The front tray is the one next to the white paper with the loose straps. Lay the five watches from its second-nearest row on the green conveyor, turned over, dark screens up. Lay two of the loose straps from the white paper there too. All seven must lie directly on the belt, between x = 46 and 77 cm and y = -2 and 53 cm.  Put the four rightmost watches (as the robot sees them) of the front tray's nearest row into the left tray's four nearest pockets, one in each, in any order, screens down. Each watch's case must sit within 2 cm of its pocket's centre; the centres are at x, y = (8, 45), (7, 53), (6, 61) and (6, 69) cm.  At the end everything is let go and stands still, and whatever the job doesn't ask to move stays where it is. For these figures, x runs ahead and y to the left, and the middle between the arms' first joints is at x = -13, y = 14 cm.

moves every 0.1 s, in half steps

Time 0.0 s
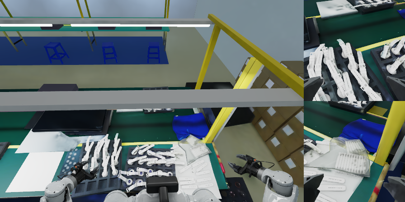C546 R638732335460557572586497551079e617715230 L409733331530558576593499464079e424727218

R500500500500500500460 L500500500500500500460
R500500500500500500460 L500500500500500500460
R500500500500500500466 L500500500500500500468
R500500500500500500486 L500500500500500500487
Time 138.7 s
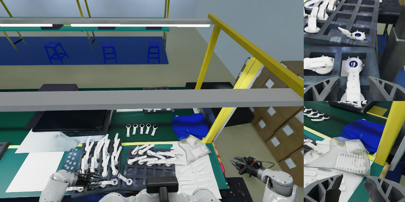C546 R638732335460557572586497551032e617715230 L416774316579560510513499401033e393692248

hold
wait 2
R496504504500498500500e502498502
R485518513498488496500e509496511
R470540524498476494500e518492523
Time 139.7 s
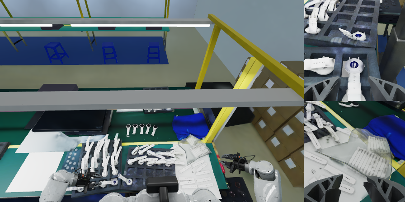C546 R626747342445563555565491576032e624711239 L416773316579560511513500401033e393692248

R436608498491442487500e534472560
R441610478489442487500e530470562
R452604463489442487500e526468560
R467596450489444487500e522468560
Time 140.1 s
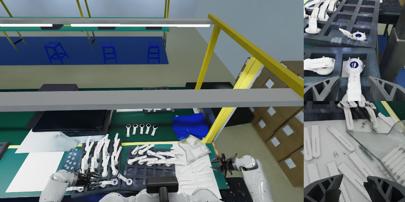C546 R614768339434571525527491596032e630705251 L416773316579560511513500401033e393692248

R482586443487448489500e518468557
R494570439487456491500e515472551
R504554444488464493500e509474541
R507538454492472495500e506480530
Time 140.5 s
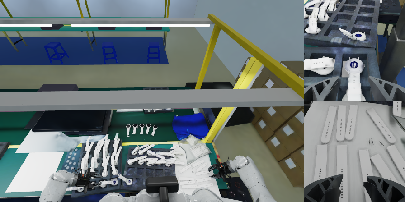C546 R612782328435576499495497600032e633699261 L416773316579560511513500401033e393692248

R506522470494484496500e503488518
R503510488496494498500e501496508
R500504496
hold
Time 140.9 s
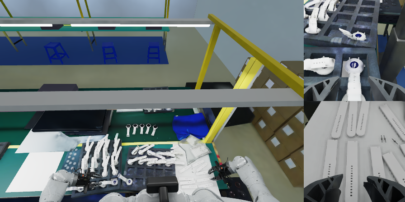C546 R613785324436577492488500599032e633698263 L416773316579560511513500401033e393692248

hold
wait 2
R494508498
R488518495
R484522493
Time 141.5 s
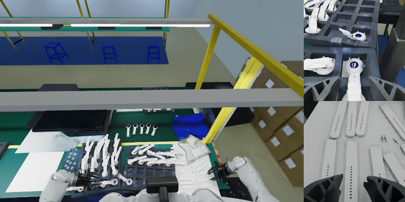C546 R611787324436576492488500599032e633698264 L416773316579560511513500401033e393692248

R484522493500496500500
R484522493e503482518
R484522493e503480520
R485522489
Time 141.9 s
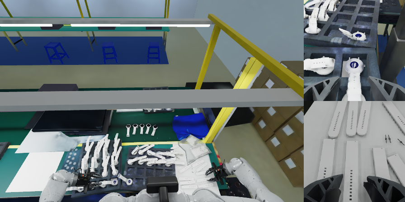C546 R609792323436577492487499599032e634695267 L416773316579560511513500401033e393692248

R485522489
R483522491
R483522491
R488514493
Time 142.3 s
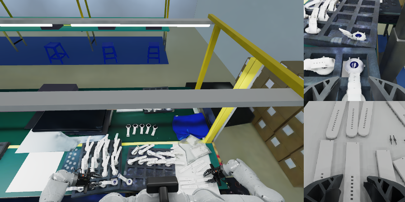C546 R606796322436576492487499599032e634693270 L416773316579560511513500401033e393692248

R492510493
R492510495
R492510495
R492508495
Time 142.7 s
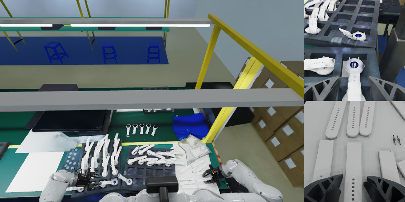C546 R604797322436577492487500599032e634692272 L416773316579560511513500401033e393692248

R496504496498498500468
R496502496500498500468
R498502498500500500482
R498500500500500500482
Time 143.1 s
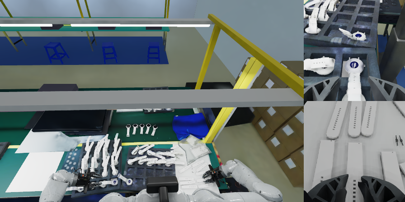C546 R604798322436577491486500599018e634692272 L416773316579560511513500401033e393692248

R498500500500500500482
R500490500
R500478500
R497468508
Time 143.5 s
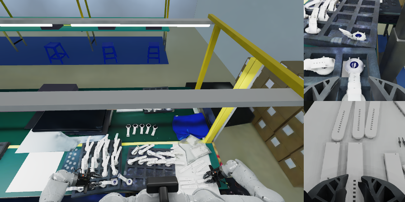C546 R604795320437577489485502599019e634694268 L416773316579560511513500401033e393692248

R497468512
R497468510
R500470506
R500482504
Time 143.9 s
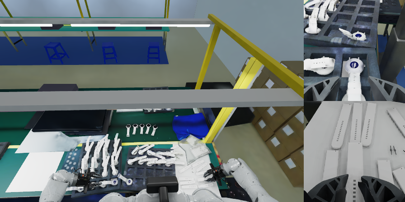C546 R604790321436576491486500599019e633698261 L416773316579560511513500401033e393692248

R500494504
hold
hold
R489496509502502500490e498506494
R464484534510508505490e495522482
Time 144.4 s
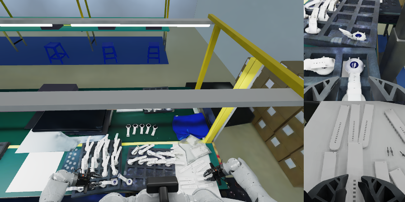C546 R602789323436576493487499599019e633700260 L416773316579560511513500401033e393692248

R429464565521514509490e486546467
R402440594531520514490e478570462
R380414614539520519490e468586468
R376394618543518521490e461594483
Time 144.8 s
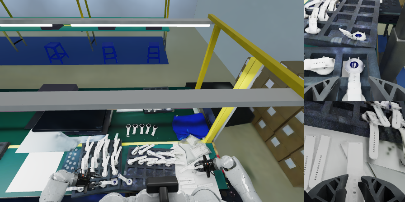C546 R583777341430569517502478598019e628713254 L416773316579560511513500401033e393692248

R384382611541516521490e458592497
R408390586535514516490e461576507
R440422554525508512490e473548508
R474464522512502505490e488520505
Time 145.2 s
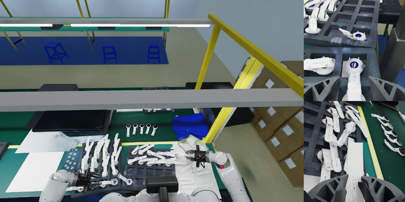C546 R568759356426557536513460591019e622726254 L416773316579560511513500401033e393692248

R494492506
hold
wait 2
R498498504500502502490e500502502
R495494518499508510490e496508506
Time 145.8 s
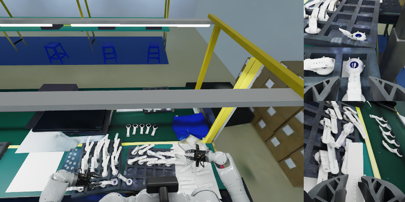C546 R567758357426556537515460590019e621727255 L416773316579560511513500401033e393692248

R489490537501514520490e491516511
R488488557500522528490e487526519
R485486575498528536490e482532527
R484486589495534542490e478538535
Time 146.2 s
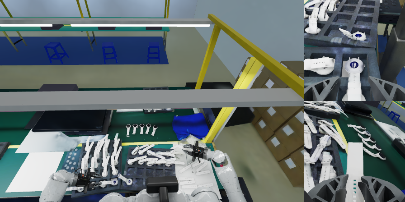C546 R565756367423542548534465587019e619731258 L416773316579560511513500401033e393692248

R485492601493538546490e471540542
R485498611489540547490e466542552
R480510619485540547490e464542564
R472520622479540545490e459538573
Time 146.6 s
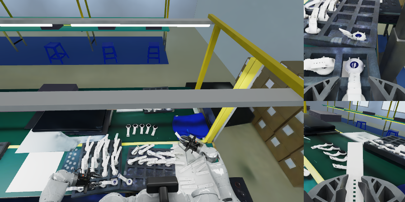C546 R562757392431521570570493571019e612740269 L416773316579560511513500401033e393692248

R462536620473536540490e454534581
R448548617470532536490e452526589
R435560610466530530490e450518595
R419566597463526520490e447508599
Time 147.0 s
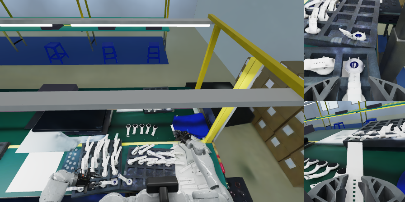C546 R552769415445524580583526549019e602744286 L416773316579560511513500401033e393692248

R408568584461520509490e445496601
R405566570462516501490e443486602
R410560556462512491490e443474598
R419552545465510484490e446466595
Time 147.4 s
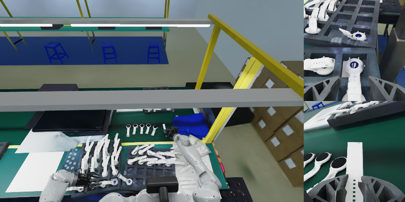C546 R535784427456548576589536529018e591741305 L416773316579560511513500401033e393692248

R435538538472508476490e446458589
R454526531476506470490e451452579
R474514526480506469490e453450571
R490502525484506467490e458450561
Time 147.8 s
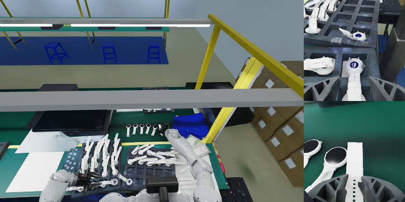C546 R527790432472568567596521518018e582733320 L416773316579560511513500401033e393692248

R505492522488506467490e463452550
R511484521492506471490e469456540
R515482519496506476490e476462530
R515484515497504482490e482472523
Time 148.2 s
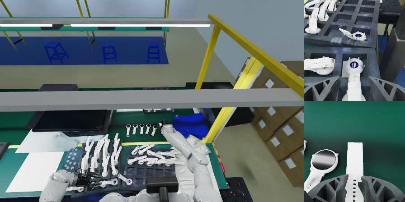C546 R529789435487576564599505514019e576725327 L416773316579560511513500401033e393692248

R509488509499502488490e489484513
R506494504e496492506
hold
hold
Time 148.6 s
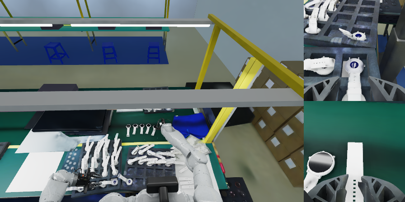C546 R530787436492577564599500513019e575723329 L416773316579560511513500401033e393692248

hold
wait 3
R500510500
R500522500
R500528500
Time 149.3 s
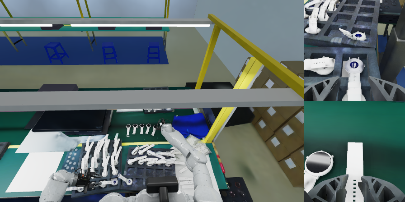C546 R530789437492576564599500513019e574723329 L416773316579560511513500401033e393692248

R500530498
R500530498
R500530498
R500520496
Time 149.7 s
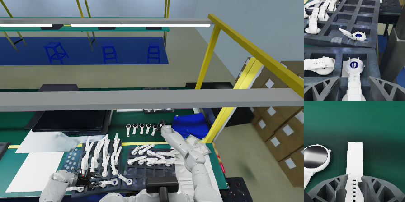C546 R530794437492577564599500513019e572724329 L416773316579560511513500401033e393692248

R500516498
R498516500
R498516498
R498512498
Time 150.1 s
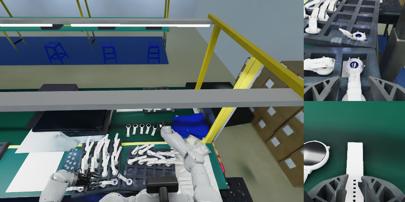C546 R530797437492577564599500513019e570725329 L416773316579560511513500401033e393692248

R500508498500500500516
R500504498500500500516
R500504498500500500513
hold
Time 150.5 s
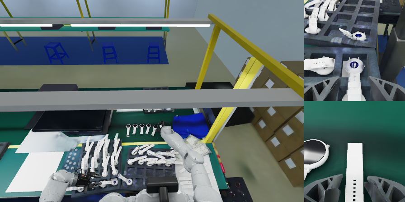C546 R530798436492577564599500512033e570725329 L416773316579560511513500401033e393692248

hold
hold
hold
R500488498
R500476496
